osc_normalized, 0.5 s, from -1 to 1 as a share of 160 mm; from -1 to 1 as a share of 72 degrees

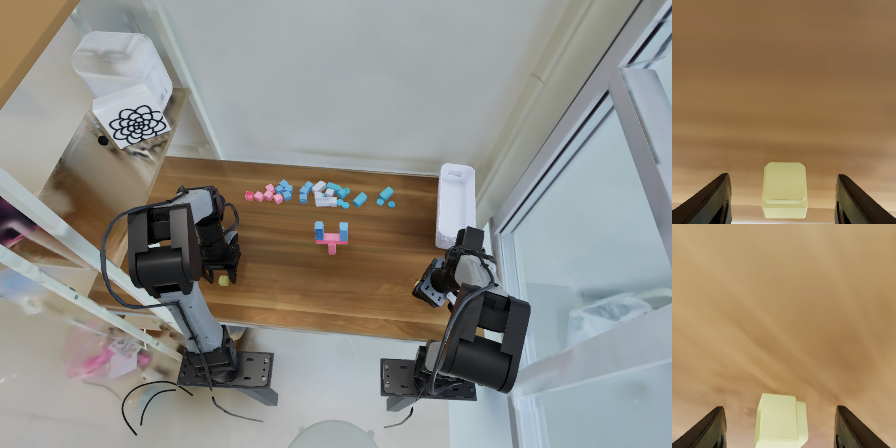R 219 -229 19, 20 31 -93, -84 55 0, 53. L 216 277 19, -37 -2 -93, 4 -100 0, 54. Camera -138 -39 943, 49 3 -87, 5 -100 -1

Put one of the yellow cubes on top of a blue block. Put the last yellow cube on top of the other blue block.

[-0.002, -0.004, -0.002, -0.003, 0.000, -0.001, 0.73, -0.002, 0.005, 0.000, 0.000, 0.000, 0.000, 0.72]
